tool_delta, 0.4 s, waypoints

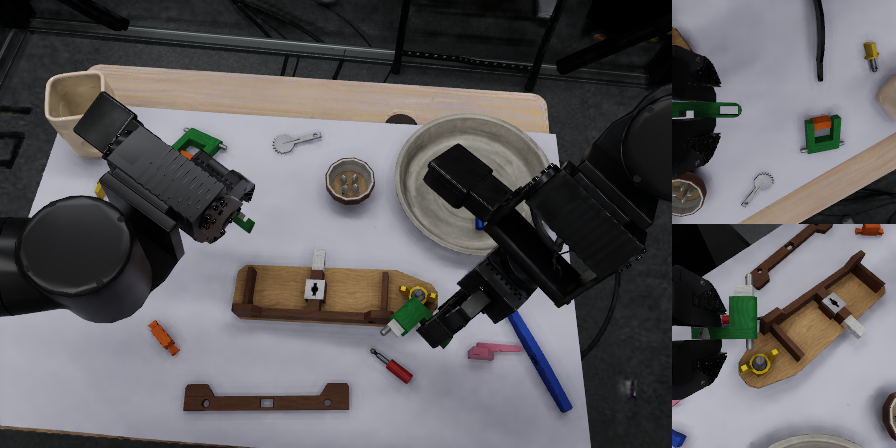R 122 636 155, -34 93 -13, 67 34 66, 12. L -138 632 302, 1 94 33, 60 -27 76, 15. Camera 759, 0 91 41, 100 0 0

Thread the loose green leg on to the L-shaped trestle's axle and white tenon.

R525504491508505510488 L487512482490497508485
